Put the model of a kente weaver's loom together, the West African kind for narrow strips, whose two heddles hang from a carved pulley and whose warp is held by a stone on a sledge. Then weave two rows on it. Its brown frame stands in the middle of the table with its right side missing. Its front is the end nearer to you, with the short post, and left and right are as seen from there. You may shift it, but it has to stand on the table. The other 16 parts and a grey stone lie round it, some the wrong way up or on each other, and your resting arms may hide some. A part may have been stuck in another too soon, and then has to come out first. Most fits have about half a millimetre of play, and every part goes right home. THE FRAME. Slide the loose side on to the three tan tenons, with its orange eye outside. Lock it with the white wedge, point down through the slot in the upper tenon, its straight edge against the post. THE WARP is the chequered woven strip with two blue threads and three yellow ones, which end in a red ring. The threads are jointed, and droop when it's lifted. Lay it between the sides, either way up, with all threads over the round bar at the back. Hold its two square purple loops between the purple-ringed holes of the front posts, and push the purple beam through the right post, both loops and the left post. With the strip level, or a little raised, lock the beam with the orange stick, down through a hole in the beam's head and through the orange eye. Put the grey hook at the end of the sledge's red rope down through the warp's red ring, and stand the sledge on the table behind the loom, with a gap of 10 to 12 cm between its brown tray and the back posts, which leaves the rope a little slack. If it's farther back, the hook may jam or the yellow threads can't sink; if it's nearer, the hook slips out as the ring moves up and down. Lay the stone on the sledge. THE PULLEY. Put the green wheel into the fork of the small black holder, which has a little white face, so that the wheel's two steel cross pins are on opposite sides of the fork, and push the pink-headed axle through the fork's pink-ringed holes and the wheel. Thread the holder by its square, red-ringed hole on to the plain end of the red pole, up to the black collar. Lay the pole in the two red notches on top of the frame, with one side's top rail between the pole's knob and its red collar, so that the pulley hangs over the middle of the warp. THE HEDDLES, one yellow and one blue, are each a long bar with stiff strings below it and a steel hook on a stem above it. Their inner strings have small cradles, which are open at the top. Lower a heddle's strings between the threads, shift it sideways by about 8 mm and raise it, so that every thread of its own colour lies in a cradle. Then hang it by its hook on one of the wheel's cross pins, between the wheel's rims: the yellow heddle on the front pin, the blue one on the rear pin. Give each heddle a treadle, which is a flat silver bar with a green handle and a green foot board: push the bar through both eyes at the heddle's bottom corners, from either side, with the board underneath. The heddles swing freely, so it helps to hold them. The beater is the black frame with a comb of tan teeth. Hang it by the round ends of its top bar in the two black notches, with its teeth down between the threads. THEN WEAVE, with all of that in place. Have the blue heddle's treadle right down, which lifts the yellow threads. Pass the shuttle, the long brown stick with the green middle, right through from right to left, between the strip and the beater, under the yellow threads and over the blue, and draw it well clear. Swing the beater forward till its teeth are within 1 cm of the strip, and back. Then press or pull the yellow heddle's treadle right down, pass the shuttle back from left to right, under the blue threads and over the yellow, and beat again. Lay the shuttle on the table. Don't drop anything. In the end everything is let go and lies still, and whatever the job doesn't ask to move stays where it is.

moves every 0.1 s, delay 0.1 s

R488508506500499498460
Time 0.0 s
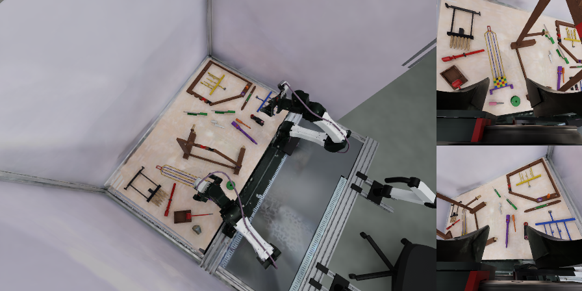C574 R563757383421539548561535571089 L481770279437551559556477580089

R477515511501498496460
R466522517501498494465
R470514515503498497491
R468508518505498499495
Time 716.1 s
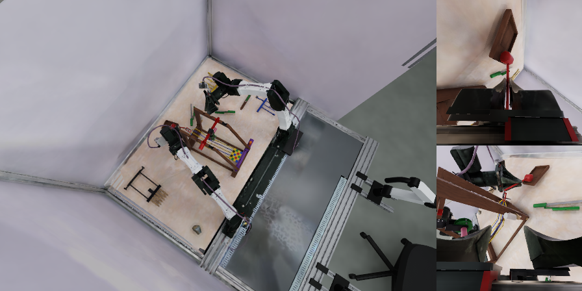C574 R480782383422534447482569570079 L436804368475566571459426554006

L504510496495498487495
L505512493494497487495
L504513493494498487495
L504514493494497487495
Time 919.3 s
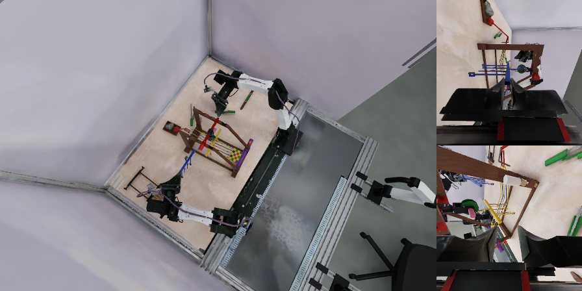C574 R498783380443551435502580560049 L448773290496524597512404524012

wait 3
L504497509499500501490
L509495517498500501490
L513493524497500502490
L512489526495498504490
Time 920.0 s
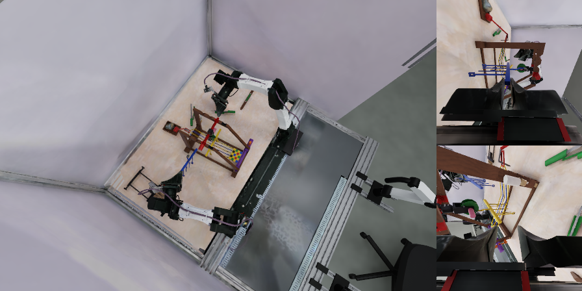C574 R498783380443551435502580560049 L450774293500524597511403524012

L508487525495496506490
L506488524495494506490
L505491524495493505490
L504493525495493504490
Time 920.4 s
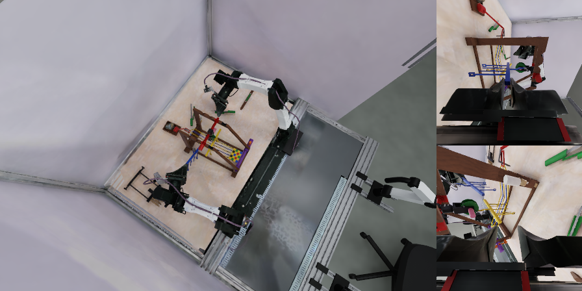C574 R498783380443551435502580560049 L457771302502527596515405526012

L501492524496493503490
L499492521497492503490
L497492517498492503490
L493492510498492504490
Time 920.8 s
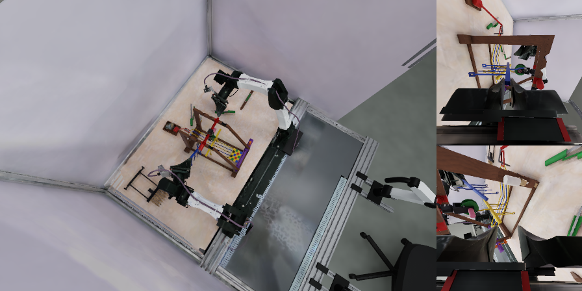C574 R498783380443551435502580560049 L461771310503530595514405529012

L493491508499493505490
L493491507499493505490
L494491509500494505490
L495490509500494505490
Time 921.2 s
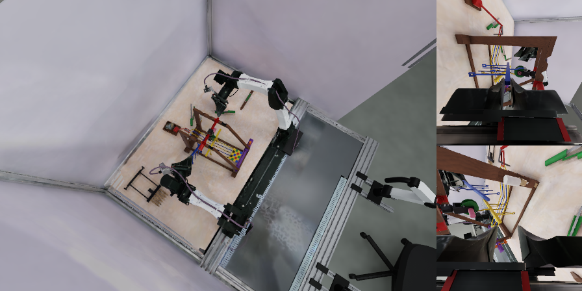C574 R498783380443551435502580560049 L462771312502532595514406531012

L494490509500494505490
L494490508500494504490
L493490507500494504490
L492490504500494505490
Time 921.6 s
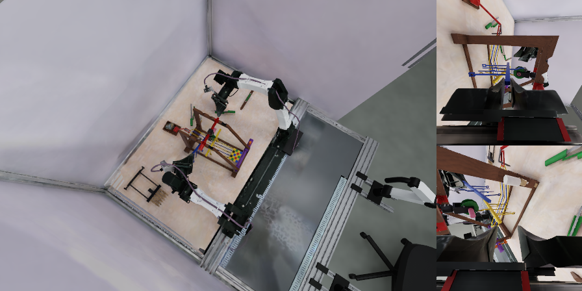C574 R498783380443551435502580560049 L464771315502532595514406532012

L490490502500494505490
L490489501501494505490
L490489501501494505490
L490489501501494505490
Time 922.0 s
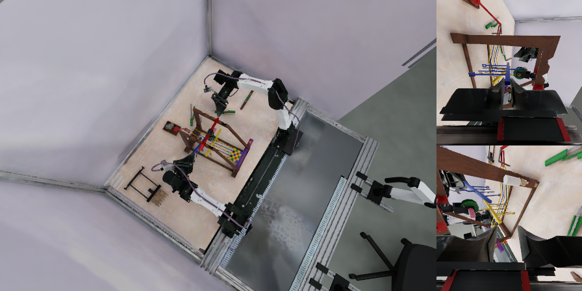C574 R498783380443551435502580560049 L464771316501533595513406532012

L491489501501494505490
L491489501501495505490
L491490501501495506490
L491490501501495505490
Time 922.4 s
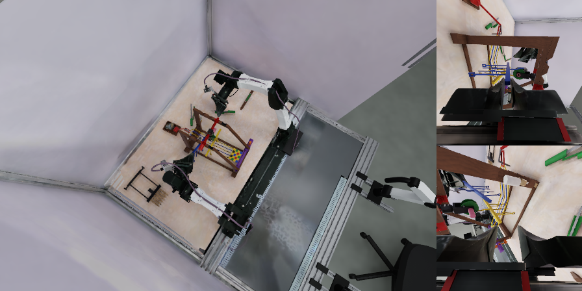C574 R498783380443551435502580560049 L464771316501533595513406532012

L491490501501495505490
L491490501501495505490
L491490501501495505490
L491490501501495505490
L492491500501496505490
L494492500501497504490
L496495500500498503490
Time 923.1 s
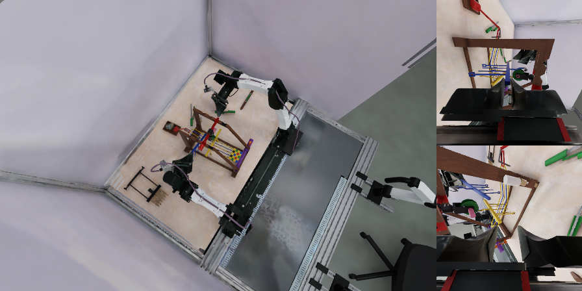C574 R498783380443551435502580560049 L463769316497532595515406532012

L497498500
L497498500
L498498500
L499498500
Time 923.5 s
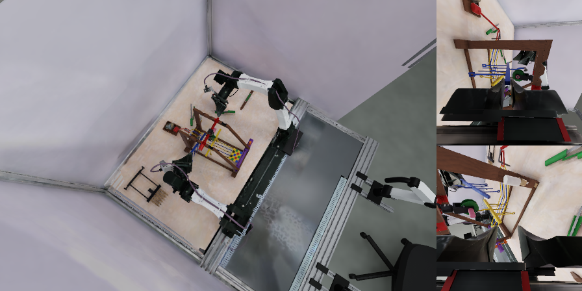C574 R498783380443551435502580560049 L462769316496532595516407532012

L499498500
L499498500
L499498501
L499498501
L499498500
L499498500
L499498500
L499498500
L499498500
L499498500
L499498500
L499498500
L499498500
L499498500
L499498500
L499498500
L499498500
L499498500
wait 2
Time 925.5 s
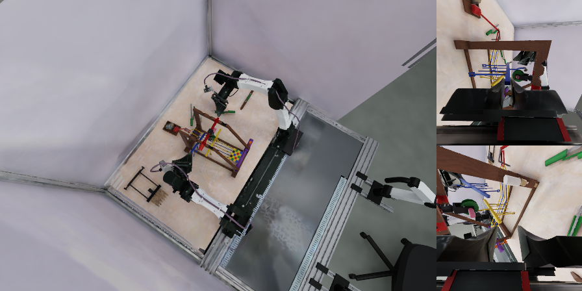C574 R498783380443551435502580560049 L462768316495532595516407532012

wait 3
L501493501502500499490
L502486503504500498490
L504483506507500496490
L505482509511501494490
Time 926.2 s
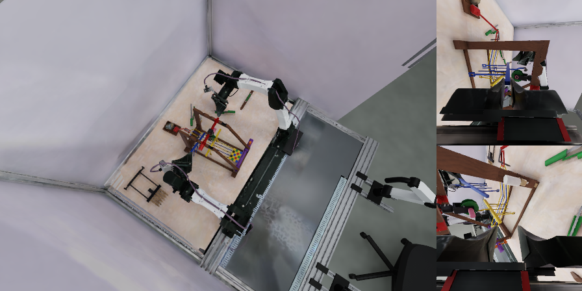C574 R498783380443551435502580560049 L462767316495531595516406532012

L508489513515501492490
L512498516517502490490
L515510517517503489490
L514513518517503489490
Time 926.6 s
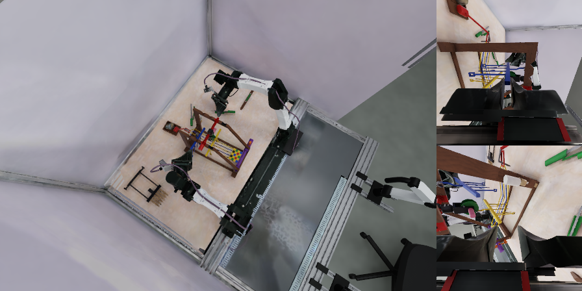C574 R498783380443551435502580560049 L462764319494522597512403523012

L510514518515503491490
L508516515512502492490
L508513512510502494490
L506509507508501496490
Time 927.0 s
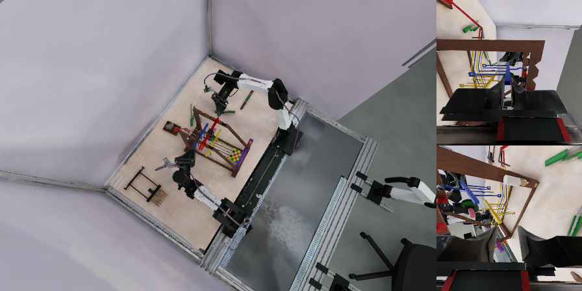C574 R498783380443551435502580560049 L466767324498508600504400508012

L504511505506500496490
L504514504504500496490
L504518505503499495490
L505521506502499494490
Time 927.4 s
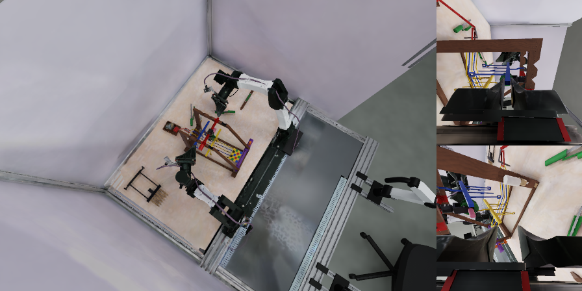C574 R498783380443551435502580560049 L467767326499501600504400501012

L505521506502499494490
L503519504502499495490
L501517502501499495490
L500515500500498496490
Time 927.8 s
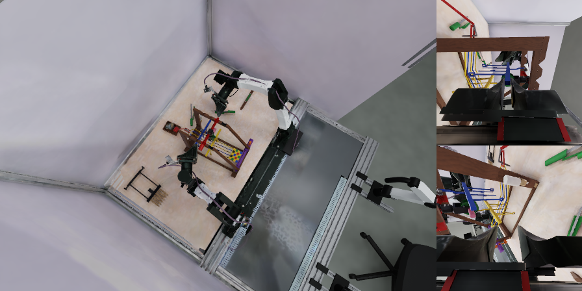C574 R498783380443551435502580560049 L468769328500498600503400498012

L501514500499498496490
L501515499499499495490
L501516499498499495490
L502516499498499495490
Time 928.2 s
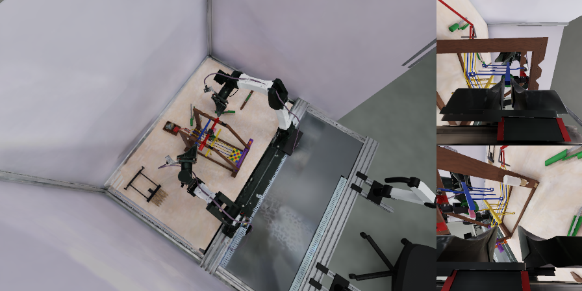C574 R498783380443551435502580560049 L468768328500497600503400497012

L501516499498499495490
L502516499498499495490
L502517499498499495490
L502517499498499495490
L502516499498499495490
L502516499498499495490
L502516499498499495490
L502516499498499495490
L502516499498499495490
L501515500498499496490
L500510501
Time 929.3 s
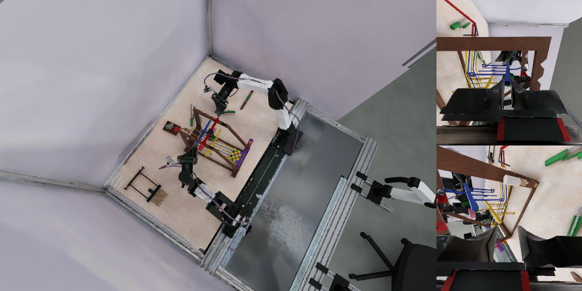C574 R498783380443551435502580560049 L469770328499498600500400498012

L499505501
hold
hold
hold
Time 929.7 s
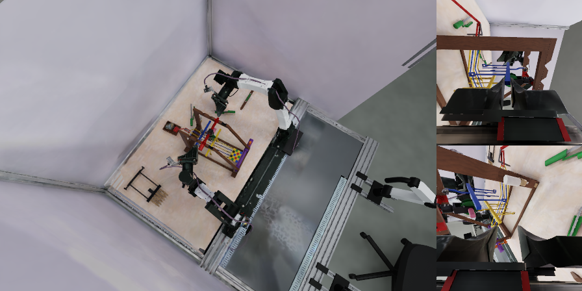C574 R498783380443551435502580560049 L468772328499499600499400499012

hold
hold
hold
hold
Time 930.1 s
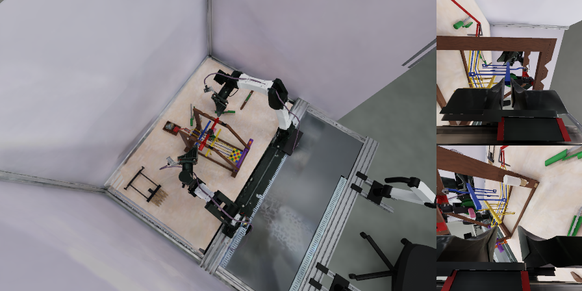C574 R498783380443551435502580560049 L468772328499499600499400499012

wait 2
L500505500
L500509500
L500513500
L500514500
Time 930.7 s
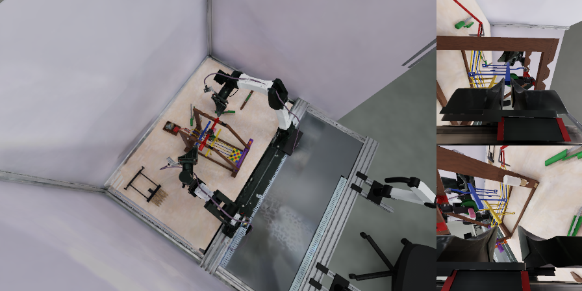C574 R498783380443551435502580560049 L468774328499500600499400500012

L500513500
L500511500
L500511500
L500510500
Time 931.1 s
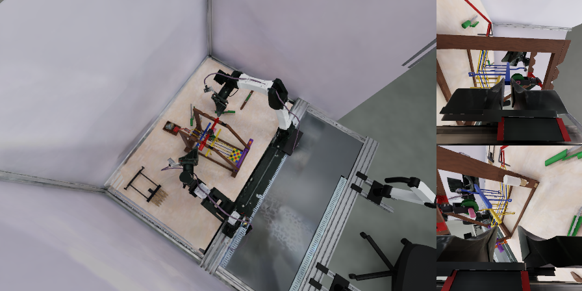C574 R498783380443551435502580560049 L468780328498500600497400500012

L500510500
L501508500
L501506500
L500505500
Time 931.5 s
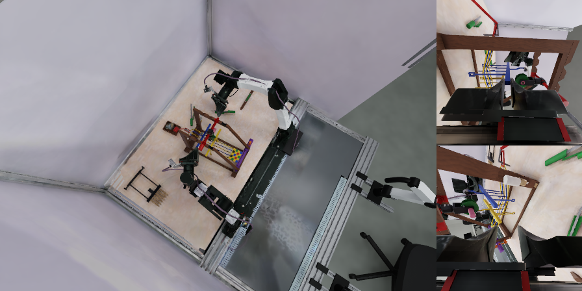C574 R498783380443551435502580560049 L468784328498500600497400500012

L500505500
L500507500502500502490
L500505499
hold
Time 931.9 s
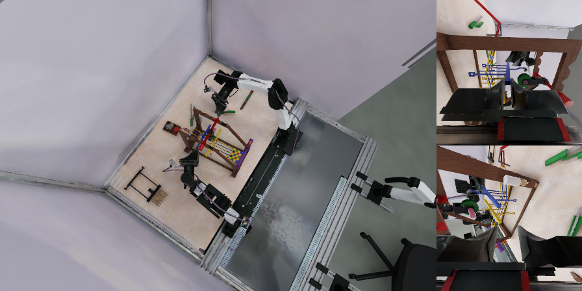C574 R498783380443551435502580560049 L468787328498500600498400500012

L500497500
L500496500
L500497500
L500497500
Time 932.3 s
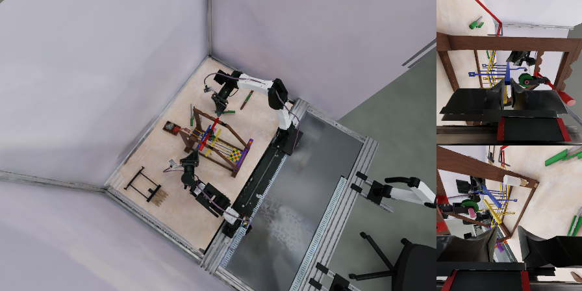C574 R498783380443551435502580560049 L469787328498499600499400499012

L500498500
L500498500
L500498500
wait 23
L499502500499501499490
L498505501499501498490
L497508501498500496490
L496511501498500495490
L495514502497500495490
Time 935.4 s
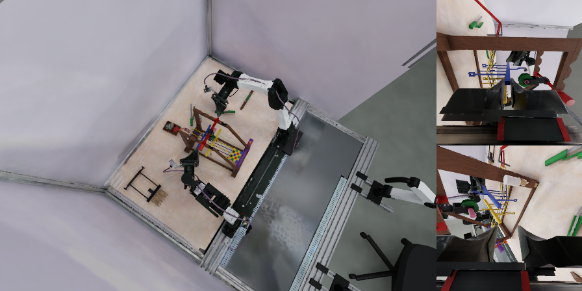C574 R498783380443551435502580560049 L469787328498499600498400499012

L495517502496500494490
L494519502496500494490
L493521503495500493490
L493521503495500493490
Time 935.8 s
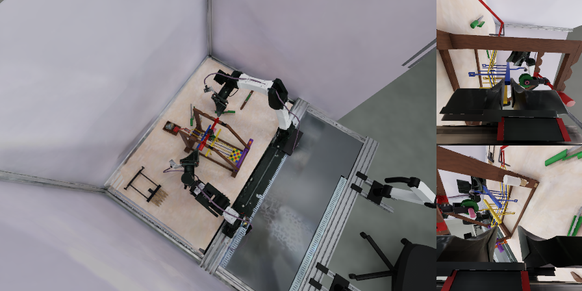C574 R498783380443551435502580560049 L468788328498500600496400500012

L494521503495501493490
L494518503496501494490
L495518503496501494490
L495520502496501494490
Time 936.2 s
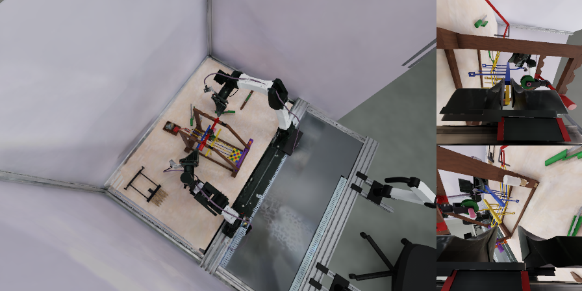C574 R498783380443551435502580560049 L468790328499502600493400501012

L495520502496500494490
L495519502496500495490
L496518502496500496490
L496518501496500496490
